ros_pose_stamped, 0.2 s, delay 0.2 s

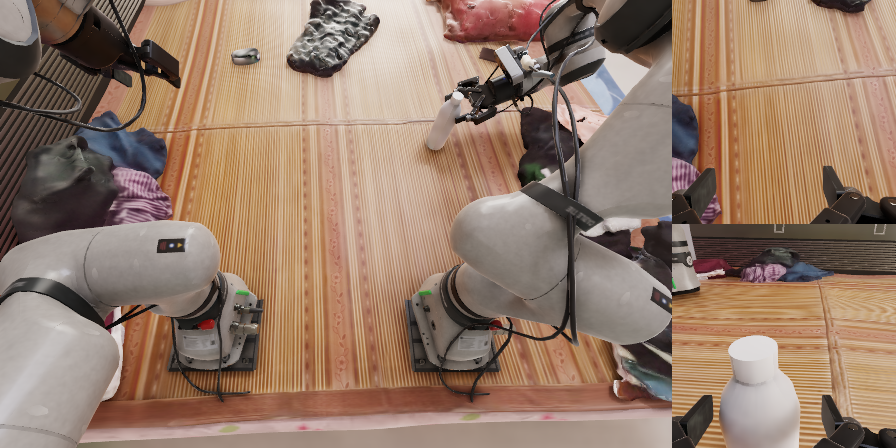R 543 -348 143, -14 91 -38, 99 16 0, 89. L 345 335 380, 45 -1 -89, -4 -100 0, 89. Camera -96 -6 712, 41 0 -91, 0 -100 0
right_pose: {position: {x: 0.5431, y: -0.3476, z: 0.1426}, orientation: {x: -0.539, y: -0.633, z: -0.362, w: 0.422}}
right_gripper: {position: 0.0892}
left_pose: {position: {x: 0.3451, y: 0.3348, z: 0.3799}, orientation: {x: 0.972, y: -0.019, z: 0.233, w: 0.002}}
left_gripper: {position: 0.0888}

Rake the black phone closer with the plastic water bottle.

right_pose: {position: {x: 0.5391, y: -0.3513, z: 0.1946}, orientation: {x: -0.632, y: -0.657, z: -0.266, w: 0.312}}
right_gripper: {position: 0.0891}
